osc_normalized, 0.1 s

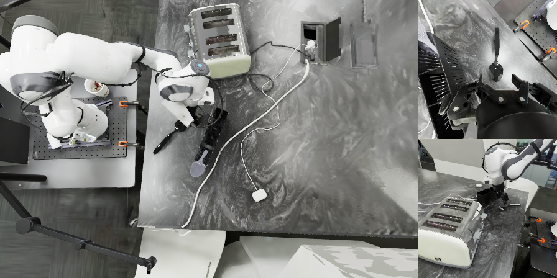R 447 -30 81, -25 -27 -93, -71 70 -2, 82. Camera 540 -327 1255, 1 17 -99, 100 -4 0

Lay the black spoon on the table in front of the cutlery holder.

[0.000, -0.002, -0.006, -0.003, 0.006, 0.007, -0.87]
